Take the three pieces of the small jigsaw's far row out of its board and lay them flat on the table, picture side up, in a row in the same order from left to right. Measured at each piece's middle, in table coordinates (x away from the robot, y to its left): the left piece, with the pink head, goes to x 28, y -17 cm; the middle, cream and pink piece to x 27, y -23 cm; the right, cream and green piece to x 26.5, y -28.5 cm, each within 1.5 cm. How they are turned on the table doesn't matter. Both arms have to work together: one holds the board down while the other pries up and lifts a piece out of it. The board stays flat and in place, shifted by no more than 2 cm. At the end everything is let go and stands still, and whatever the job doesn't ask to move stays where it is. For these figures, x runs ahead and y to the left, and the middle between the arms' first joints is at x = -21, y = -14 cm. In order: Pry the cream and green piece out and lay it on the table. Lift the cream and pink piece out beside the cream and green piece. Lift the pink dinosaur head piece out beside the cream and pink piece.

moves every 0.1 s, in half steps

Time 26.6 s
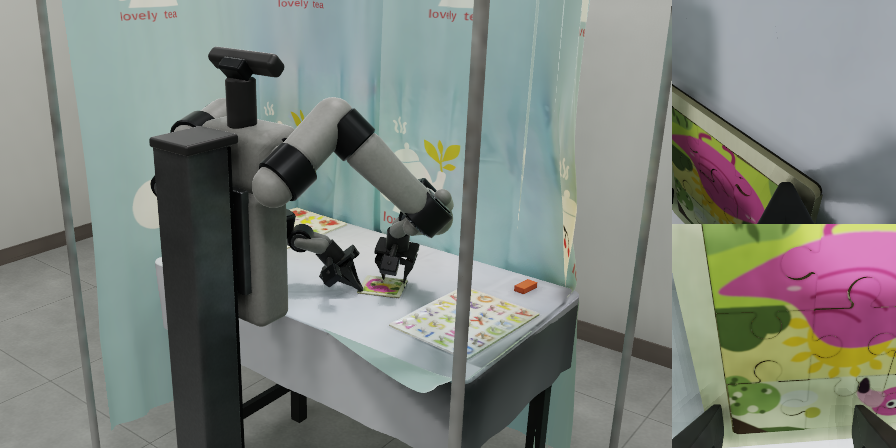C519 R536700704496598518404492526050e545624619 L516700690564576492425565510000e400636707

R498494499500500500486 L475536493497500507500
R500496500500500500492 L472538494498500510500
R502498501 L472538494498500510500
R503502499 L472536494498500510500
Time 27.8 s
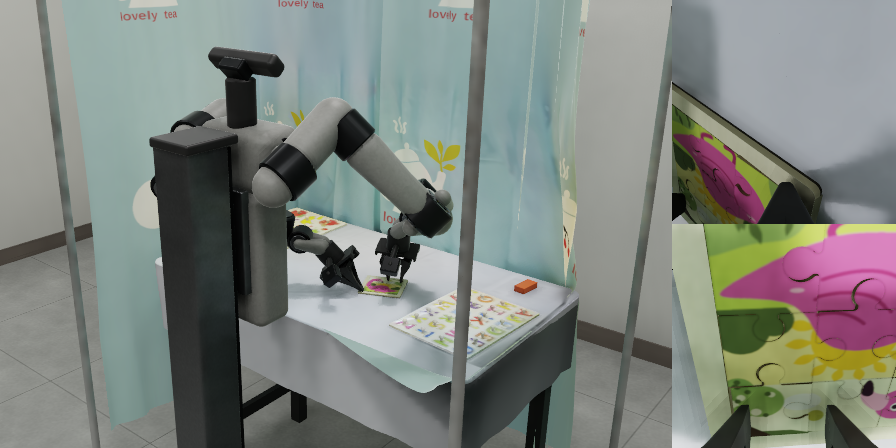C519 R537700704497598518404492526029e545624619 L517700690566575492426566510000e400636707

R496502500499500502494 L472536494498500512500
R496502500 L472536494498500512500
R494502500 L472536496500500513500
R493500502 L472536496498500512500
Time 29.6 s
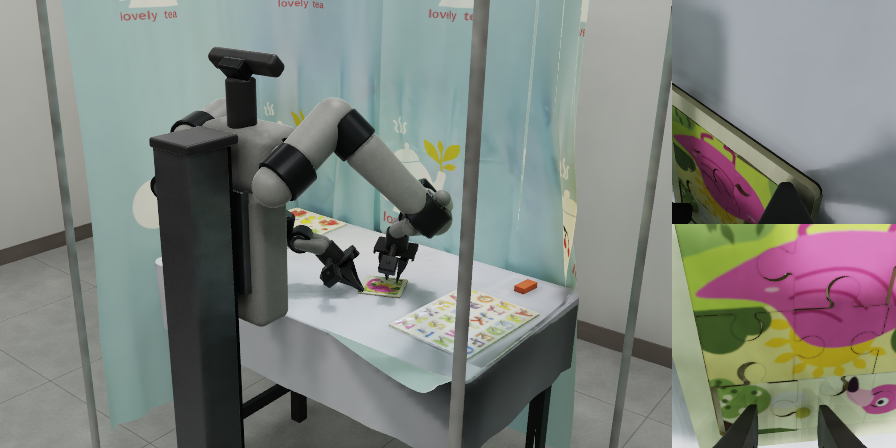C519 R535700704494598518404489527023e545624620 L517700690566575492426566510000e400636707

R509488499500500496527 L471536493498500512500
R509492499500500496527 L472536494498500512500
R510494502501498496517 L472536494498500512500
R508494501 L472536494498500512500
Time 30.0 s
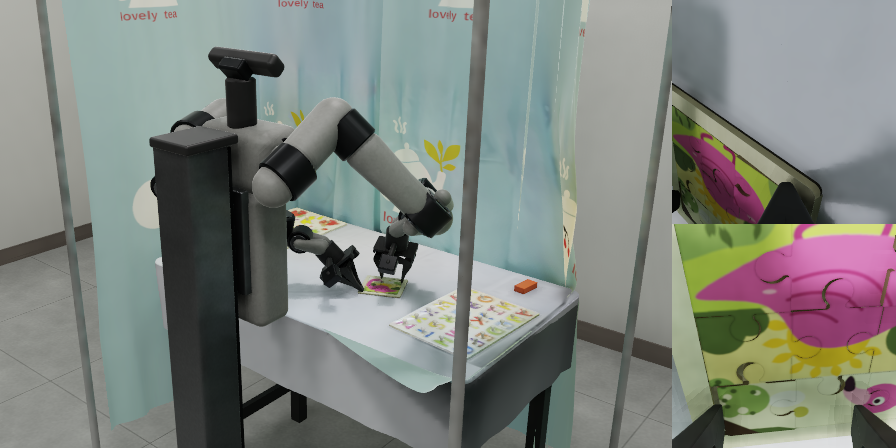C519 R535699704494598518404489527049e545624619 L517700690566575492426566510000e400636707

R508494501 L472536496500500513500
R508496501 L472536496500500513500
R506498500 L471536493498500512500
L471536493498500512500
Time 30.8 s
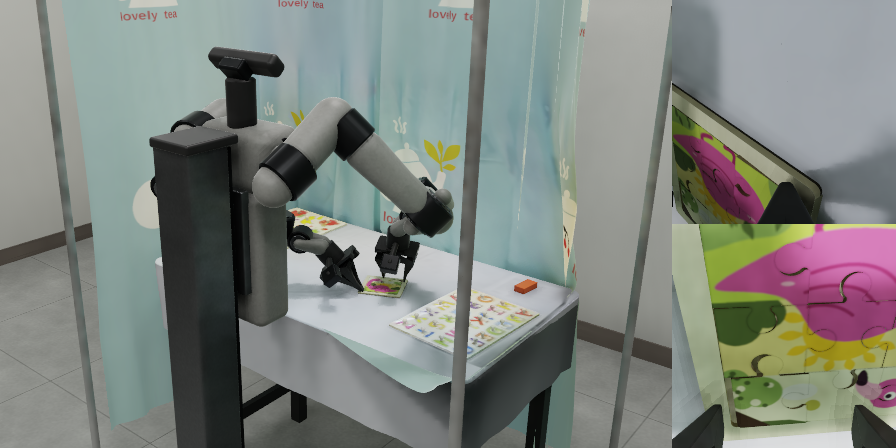C519 R536699704496598519404491526049e546624619 L517700690566575492426566510000e400636707

R498508499 L472536494498500512500
R497508501 L472536494498500512500
R497508501 L472536496498500512500
R496506500 L472536496500500513500
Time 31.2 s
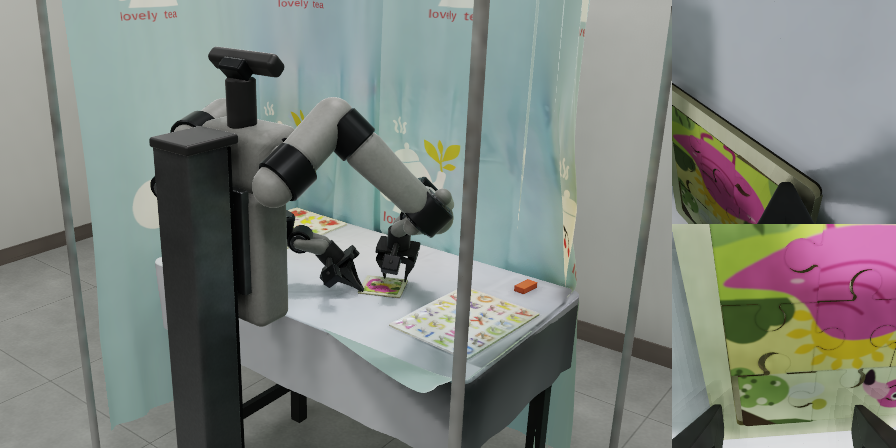C519 R537699704496598519404492526049e546624619 L517700690566575492426566510000e400636707

R496506500 L472536494498500512500
R496506500 L471536493498500512500
R494506500 L472536494498500512500
R494506498 L472536496498500512500
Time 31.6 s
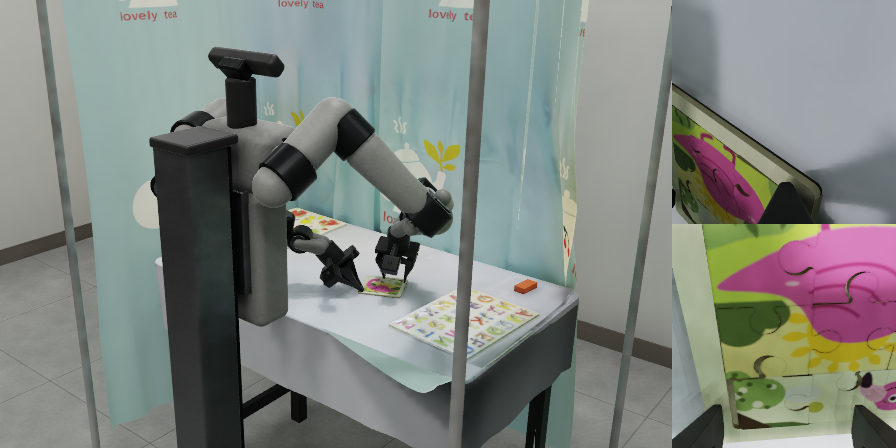C519 R536699704496598519404491526049e545624619 L517700690566575492426566510000e400636707

R498504499 L472536494498500512500
L472536496498500512500
L472536496500500513500
L472536494498500512500
R500502500500502500491 L472536494498500512500
R500502500500502500491 L472536494500500513500
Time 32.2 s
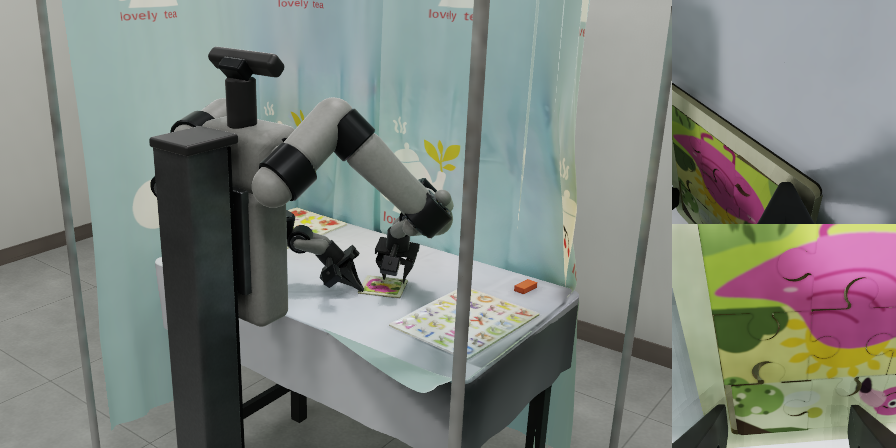C519 R536700704496598519404491526043e545624619 L517700690566575492426566510000e400636707

R500502500500500500495 L472536496498500512500
L471536493498500512500
L472536494498500512500
L472536494498500512500
R500502500 L472536494498500512500
L472536496500500513500
L472536496498500512500
L471536493498500512500
L472536496498500512500
L472536494498500512500
L472536494500500513500
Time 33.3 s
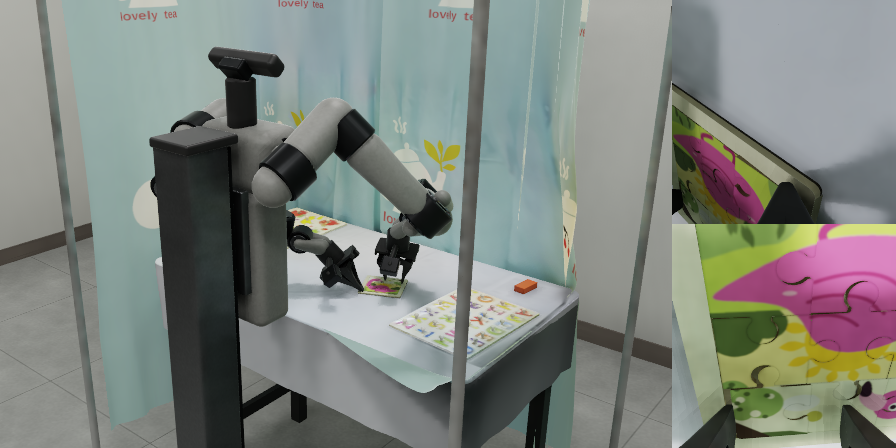C519 R536700704496598519404491526040e545624619 L517700690566575492426566510000e400636707

L472536496500500513500
L471536493498500512500
L471536493498500512500
R500502500500500500496 L471536493498502512500
L471536493498502512500
L472536494498500512500
L472536494498500512500
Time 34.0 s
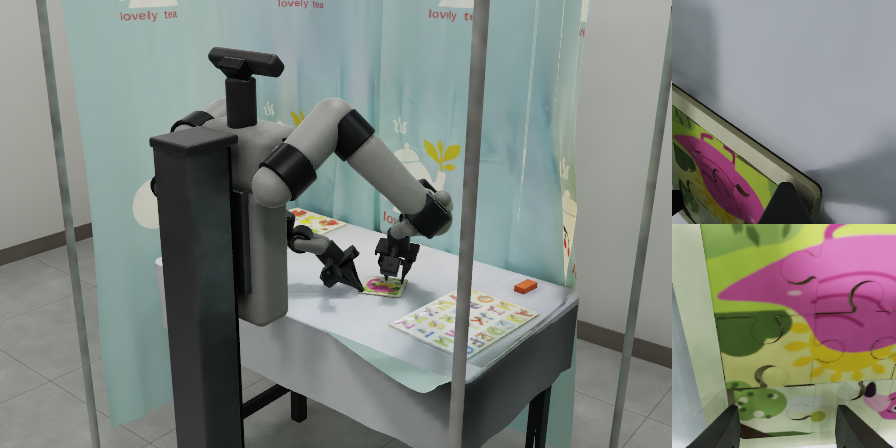C519 R537700704496598519404491526037e545624619 L517700690566575492426566510000e400636707

L472536496500500513500
R498502499 L470536495498500512500
L471536493498500512500
R500502500 L472536494498500512500
L472536496498500512500
L472536496500500513500
L472536496498500512500
L471536493498500512500
L472536496500500513500
L472536496500500513500
L471536493498500512500
L471536493498500512500
R497500501 L471536493498502512500
R497498501 L471536493498502512500
R496496500 L472536496500500513500
R496494500 L472536496498500512500
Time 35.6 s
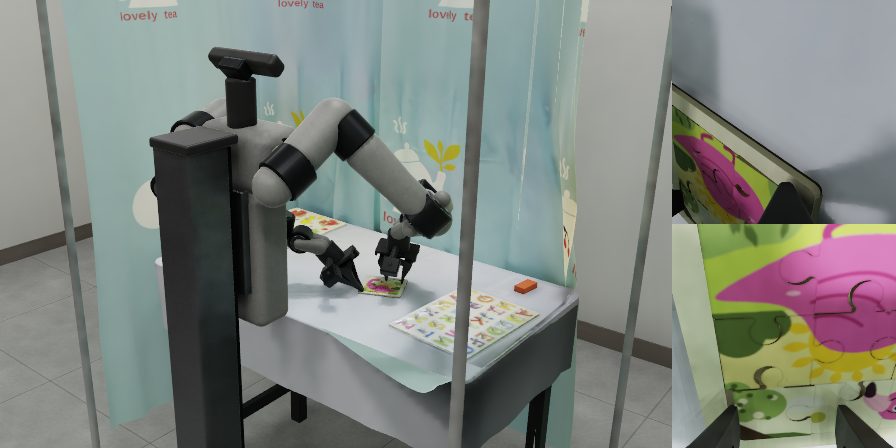C519 R537700704496598519404491526037e545625619 L517700690566575492426566510000e400636707

R496492500 L470536495498500512500
R496492500 L472536494498500512500
R496490500 L472536496500500513500
R496488500 L472536496500500513500
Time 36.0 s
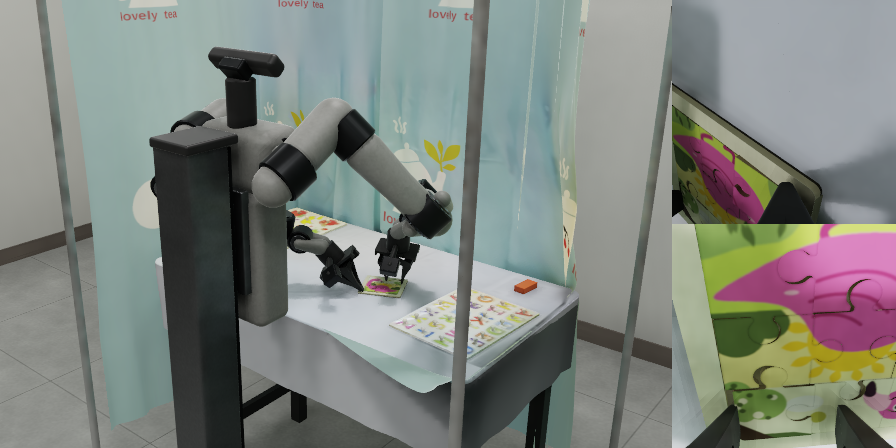C519 R537700704496598518404491527037e545625619 L517700690566575492426566510000e400636707

R496490500 L471536493498500512500
R494492500 L471536493498500512500
R494492500 L471536493498500512500
R494492500 L471536493498502512500
R494492500 L471536493498502512500
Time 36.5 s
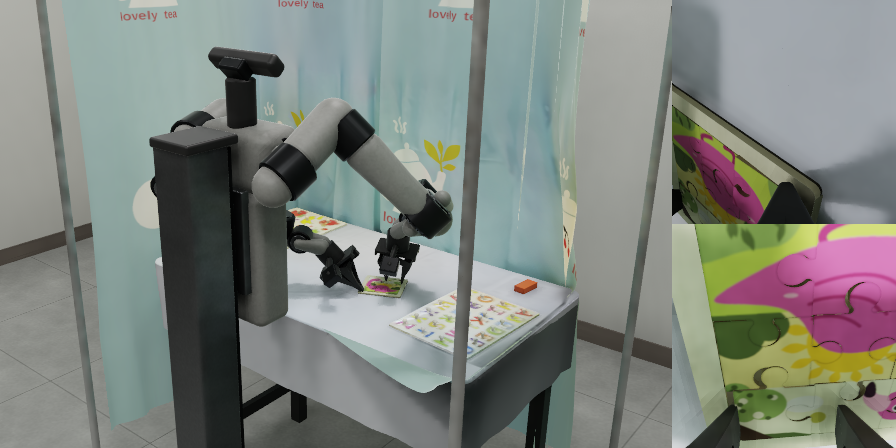C519 R536700704496598518404491527037e545624619 L517700690566575492426566510000e400636707

R496494500 L472536496498500512500
R496496500 L472536494498500512500
R496496500 L472536496498500512500
R497498501 L470536495500500513500
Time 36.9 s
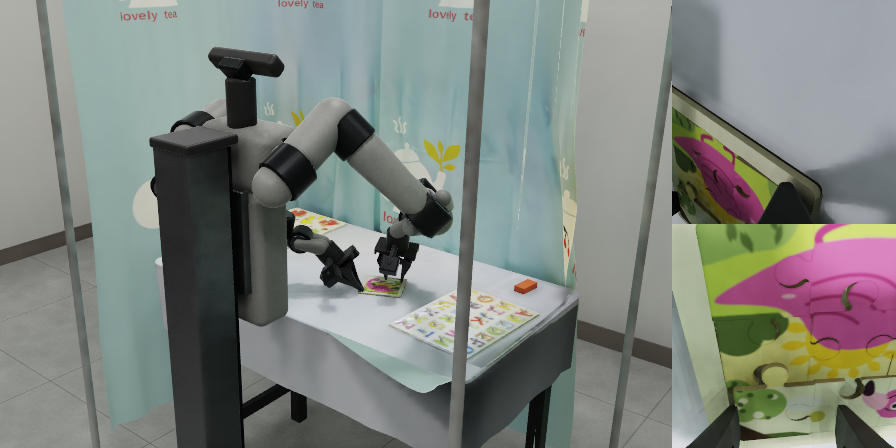C519 R536699704496598518404491526037e545624619 L517700690566575492426566510000e400636707

L470536495498500512500
L471536493498500512500
L472536494498500512500
R498500499 L472536494498500512500
R497500497 L471536493498500512500
R495500490 L470536495500500513500
R495502485 L471536493498500512500
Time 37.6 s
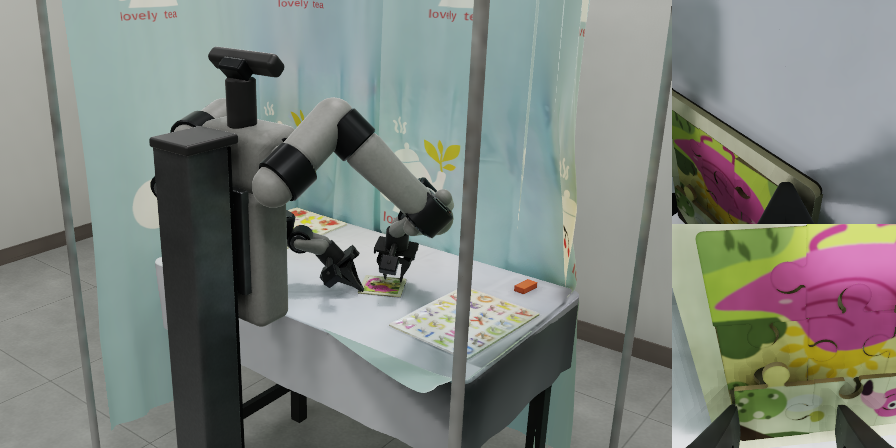C519 R536699703496598519404491526037e546624618 L517700690566575492426566510000e400636707

R497502484 L471536493498502512500
R498504482 L471536493498500512500
R499506485 L472536494498500512500
R500510483 L471536493498500512500
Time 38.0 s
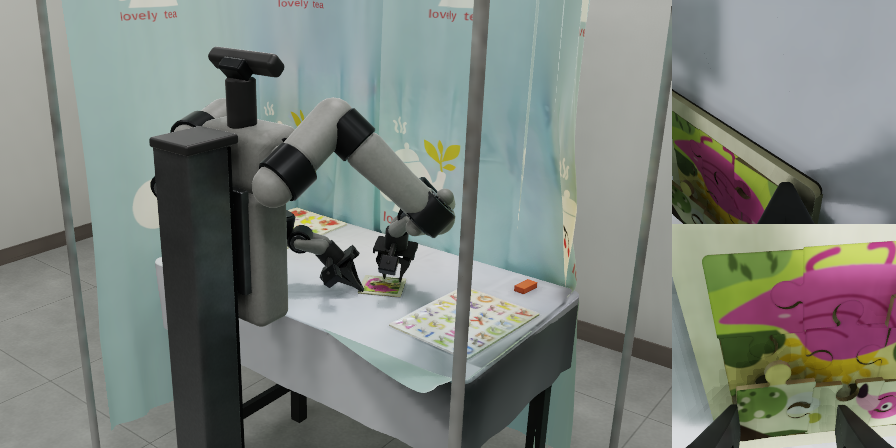C519 R535698702496598519404491525037e546623616 L517700690566575492426566510000e400636707

R498510482 L471536493498500512500
R497510484 L471536493498500512500
R500508489 L471536493498500512500
R500506494 L471536493498500512500
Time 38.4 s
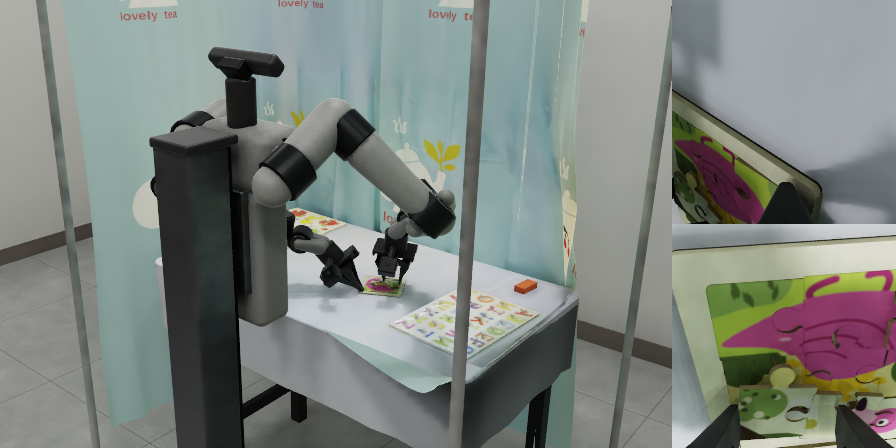C519 R535698700496598519404491525037e547623615 L517700690566575492426566510000e400636707

R501506496 L471536493498500512500
R503506497 L471536493498500512500
R510506497 L471536493498500512500
R510504497 L471536493498500512500
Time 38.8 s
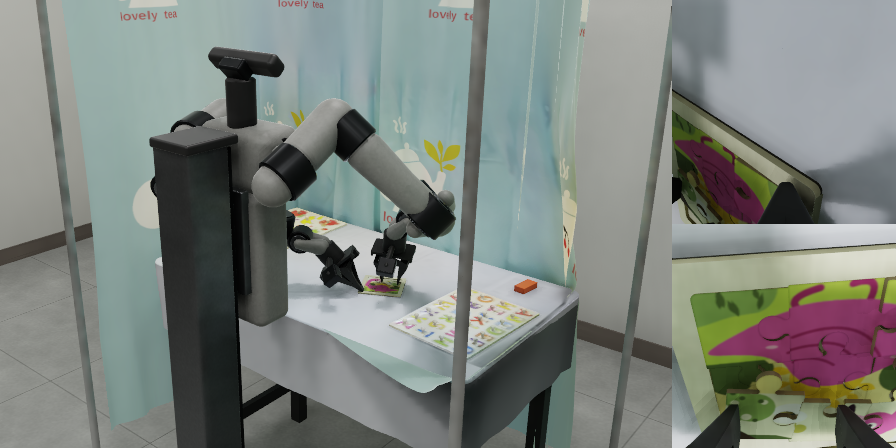C519 R533699700495598519404490525037e546623615 L517700690566575492426566510000e400636707

R509502499 L471536493498500512500
R507502498 L471536493498500512500
R504500500 L471536493498500512500
R504500500 L471536493498500512500
R504500500 L471536493498500512500
L471536493498500512500
R501502498 L471536493498500512500
R503504499 L471536493498500512500
R501504496 L471536493498502512500
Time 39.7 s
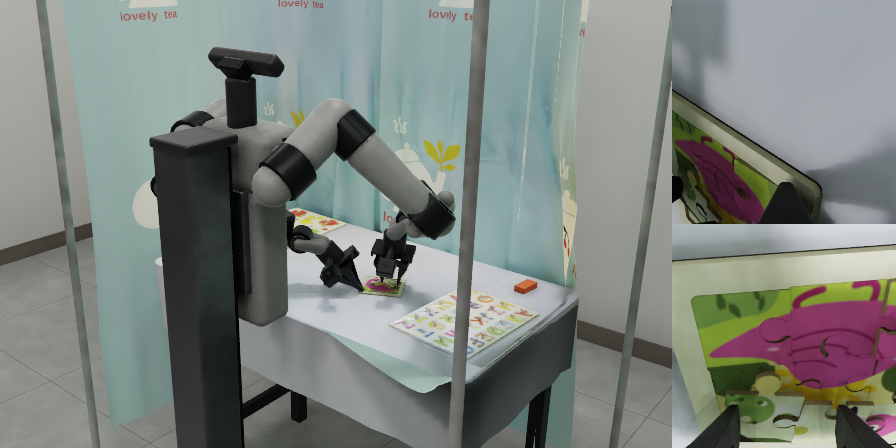C519 R534699700495598519404490525037e546623615 L517700690566575492426566510000e400636707

R500504494 L471536493498502512500
R499504491 L471536493498500512500
R499504487 L472536494498500512500
R497504484 L472536494498500512500
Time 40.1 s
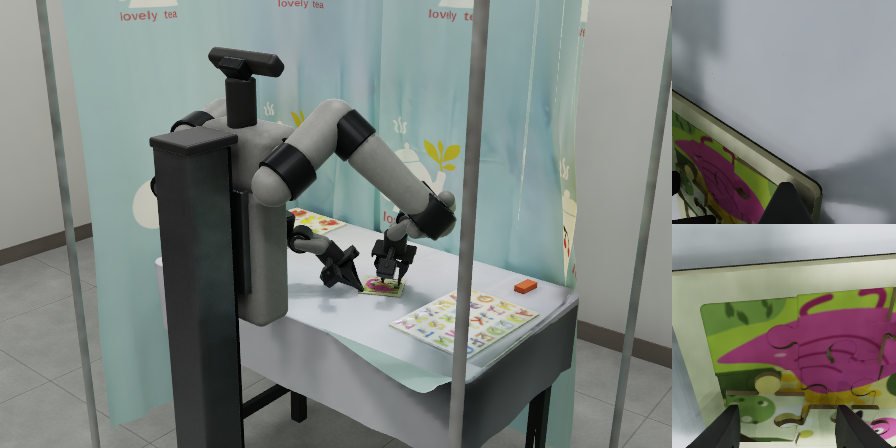C519 R534699698496598519404491526037e547623613 L517700690566575492426566510000e400636707

R497504484 L471536493498500512500
R497502490 L471536493498500512500
R496498494 L470536495498500512500
R495494496 L472536494498500512500
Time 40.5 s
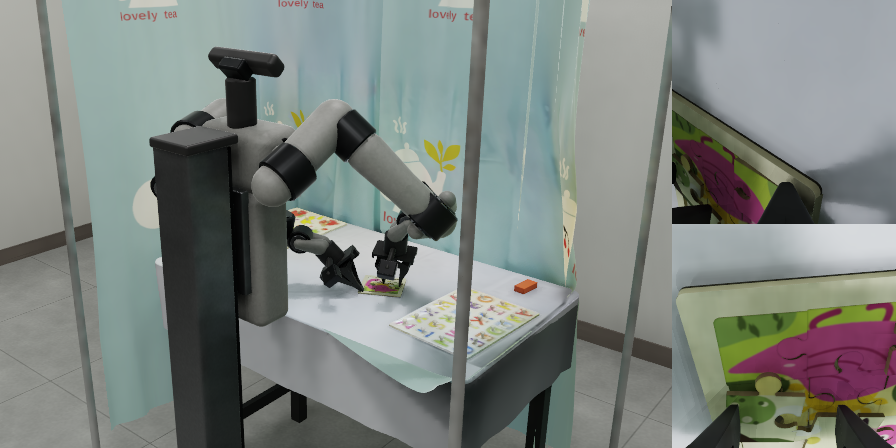C519 R534699697496598519404491526037e547622612 L517700690566575492426566510000e400636707

R495490496 L471536493498500512500
R501494496487510500500 L471536493498500512500
R508498496477518498500 L472536496498500512500
R515496506474522495500 L471536493498500512500
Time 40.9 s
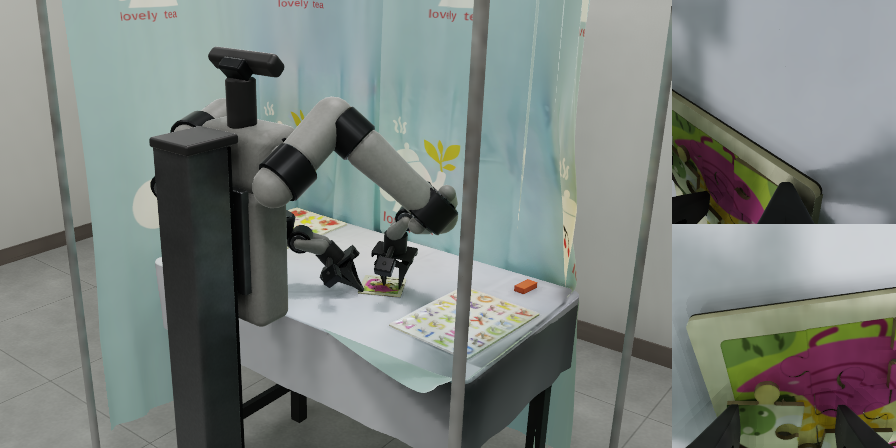C519 R535699695498600508407495535037e547620615 L517700690566575492426566510000e400636707

R512496507474520495500 L471536493498500512500
R505498508485510499500 L471536493498500512500
R501498509 L471536493498500512500
R496500505 L471536493498500512500
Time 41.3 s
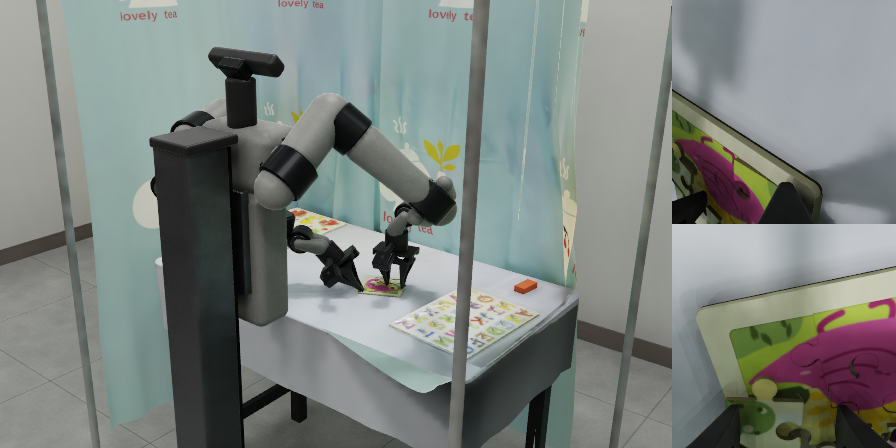C519 R536700695499600499409500542037e547618621 L517700690566575492426566510000e400636707

L471536493498500512500
L471536493498500512500
R499498504 L471536493498500512500
R499498504 L471536493498500512500
R497498503 L471536493498500512500
L471536493498500512500
L471536493498500512500
L471536493498500512500
L471536493498500512500
L471536493498500512500
L471536493498502512500
R502492501 L471536493498502512500
